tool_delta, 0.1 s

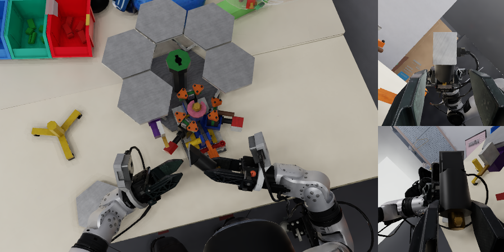R 42 753 157, -99 -6 14, 7 65 76, 28. L -22 756 154, 81 -44 38, -2 -67 -74, 42. Camera 929, 0 95 31, 100 0 0

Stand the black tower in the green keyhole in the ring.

R499499501501501501472 L497501506496500501501
